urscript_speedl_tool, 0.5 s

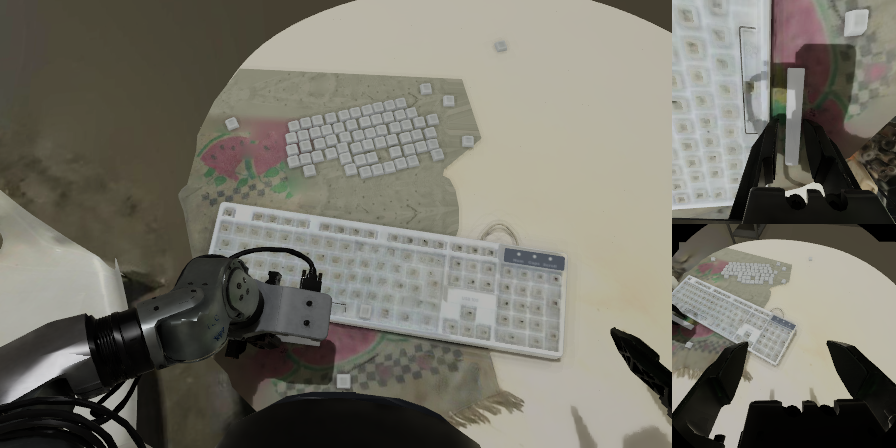R 294 509 116, -29 61 74, 94 4 33, 82. L -73 685 145, 25 97 -4, -14 -1 -99, 24. Camera 699, 0 92 38, 100 0 0

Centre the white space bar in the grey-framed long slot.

speedl(in_tool([0.000, 0.000, 0.000, 0.00, 0.00, 0.00]), a=5) # right
rq_move(0) # right
speedl(in_tool([0.000, -0.001, 0.000, 0.00, 0.00, 0.00]), a=5) # left
rq_move(230) # left
